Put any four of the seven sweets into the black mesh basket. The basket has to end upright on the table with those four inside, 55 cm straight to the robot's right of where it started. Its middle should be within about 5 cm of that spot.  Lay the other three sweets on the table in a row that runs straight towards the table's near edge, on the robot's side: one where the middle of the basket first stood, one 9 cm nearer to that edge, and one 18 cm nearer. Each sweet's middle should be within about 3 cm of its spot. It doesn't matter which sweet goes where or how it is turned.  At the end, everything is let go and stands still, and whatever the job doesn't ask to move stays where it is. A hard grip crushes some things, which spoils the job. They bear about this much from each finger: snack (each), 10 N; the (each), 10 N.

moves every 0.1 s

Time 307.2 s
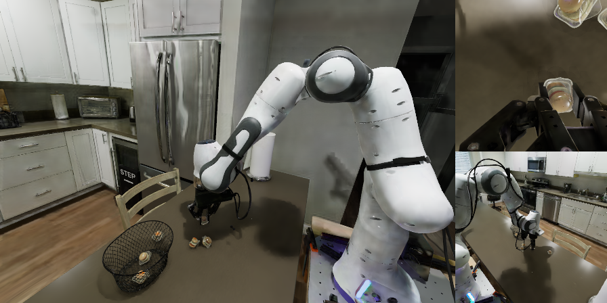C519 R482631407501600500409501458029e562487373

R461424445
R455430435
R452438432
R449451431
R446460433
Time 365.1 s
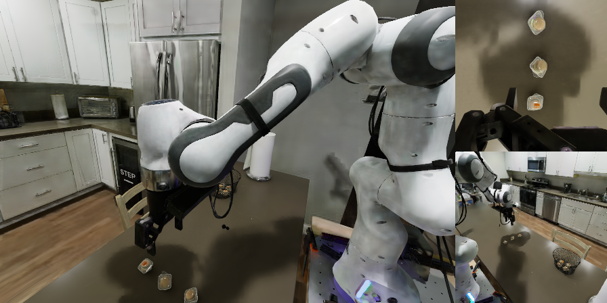C519 R467595343501600500456500410089e574477350

R498502501
R497502500
R497502500
R497502500
R497502500
R497502500
R497502500
R497502500
R497501500
R497500500
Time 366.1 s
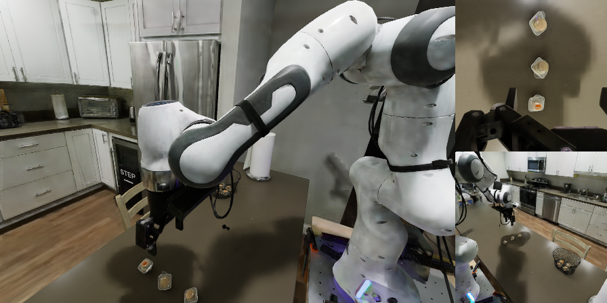C519 R467596343501600500456501410089e574477350

R496499500
R497499500
R497499500
hold
hold
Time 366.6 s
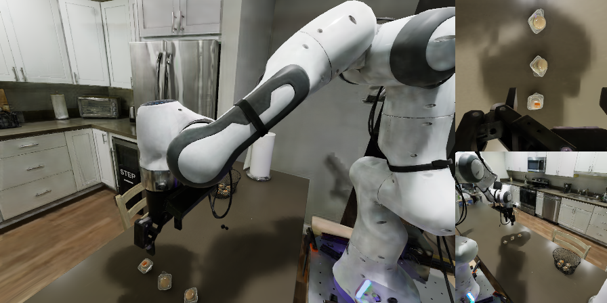C519 R466595343501600500456500410089e574477350

hold
hold
hold
hold
hold
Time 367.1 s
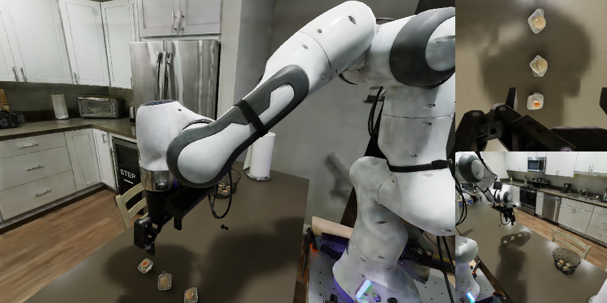C519 R466595343501600500456500410089e574477350

hold
hold
hold
hold
hold
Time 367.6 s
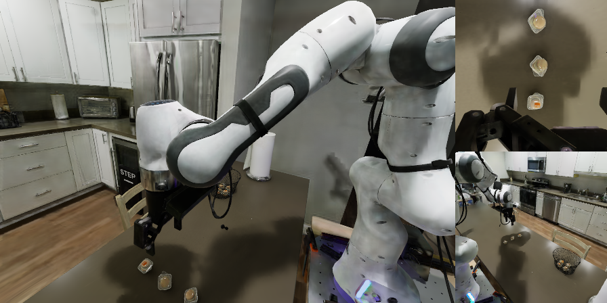C519 R466595343501600500456500410089e574477350

hold
hold
hold
hold
hold
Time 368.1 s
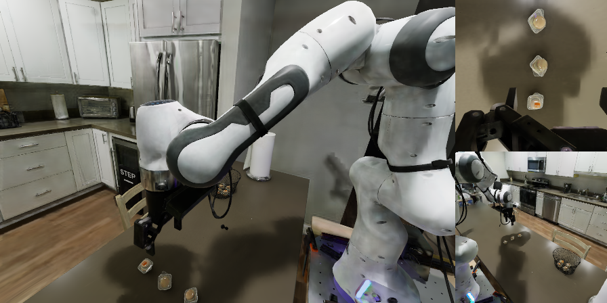C519 R466595343501600500456500410089e574477350

done
